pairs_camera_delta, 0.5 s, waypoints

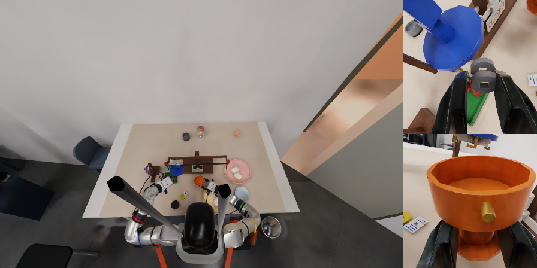R -8 311 986, -88 -31 35, 43 -84 34, 32. L -178 282 935, 52 -19 83, 55 82 -16, 21. Camera 1077, 0 -63 -78

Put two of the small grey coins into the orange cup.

R: position x=+0 y=+0 z=+0 rotation rx=+0.0 ry=+0.1 rz=+0.0 grip=-32 | L: position x=+116 y=-2 z=-18 rotation rx=-12.0 ry=+1.7 rz=+31.7 grip=-21
